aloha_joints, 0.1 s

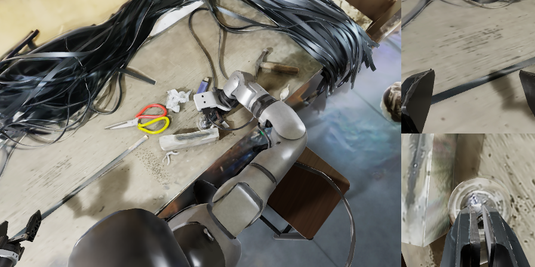R joints -18 -78 23 14 33 9 74, 223 -261 28, 7 57 -82, 91 -38 -18, 7. L joints -19 51 32 -24 6 81 -74, 290 276 116, 71 -34 -62, -36 -93 9, 80. Camera 49 -93 711, 22 -18 -96, -63 -77 0
[-0.334, 0.893, 0.556, -0.414, 0.096, 1.406, -1.296, 1.00, -0.323, -1.353, 0.395, 0.252, 0.575, 0.164, 1.285, 0.09]

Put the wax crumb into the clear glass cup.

[-0.334, 0.893, 0.556, -0.414, 0.096, 1.406, -1.296, 1.00, -0.323, -1.353, 0.395, 0.251, 0.575, 0.164, 1.285, 0.27]
